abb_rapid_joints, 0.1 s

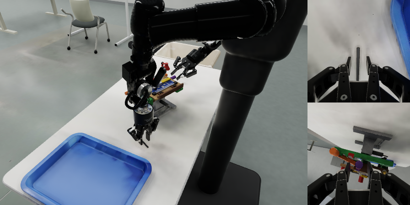R joints 28 -31 9 73 31 18 -8, 323 -77 129, 36 80 -48, -93 27 -26, 39. L joints -74 20 52 -76 49 -16 5, 269 302 28, 0 0 -100, 37 93 0, 35. Camera -76 807 677, 41 -69 -60, -86 -52 1
T_ROB_R: MoveAbsJ [28.2,-31.5,8.7,72.8,30.7,17.9,-8.3], vmax, fine, tool0;
T_ROB_R: g_MoveTo 38.7;
T_ROB_L: MoveAbsJ [-74.3,19.7,51.6,-75.8,49.1,-15.7,5.4], vmax, fine, tool0;
T_ROB_L: g_MoveTo 35.1;

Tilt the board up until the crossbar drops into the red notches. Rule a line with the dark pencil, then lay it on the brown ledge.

T_ROB_R: MoveAbsJ [28.4,-29.7,8.7,71.2,30.6,17.6,-8.2], vmax, fine, tool0;
T_ROB_R: g_MoveTo 38.9;
T_ROB_L: MoveAbsJ [-72.5,18.3,51.6,-73.3,49.3,-15.8,4.6], vmax, fine, tool0;
T_ROB_L: g_MoveTo 34.4;
